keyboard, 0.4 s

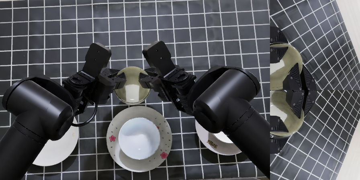R 33 937 226, -38 86 34, 78 10 61, 11. L -47 938 224, 33 86 38, 84 -9 -53, 8. Camera 1040, 0 98 19, 100 0 0

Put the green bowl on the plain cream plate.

R> d1 f1 w1 z23 L> a1 x8
